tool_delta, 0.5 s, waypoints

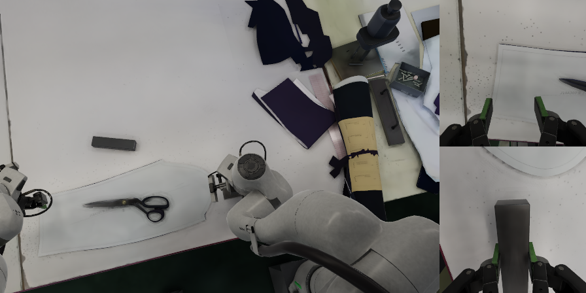R 79 1203 198, 1 100 -1, -20 1 98, 38. L -575 1141 129, 0 100 0, 93 0 37, 62. Camera 1267, 0 96 28, 100 0 0

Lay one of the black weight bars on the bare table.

R414494490499500587462 L582641538500500436509
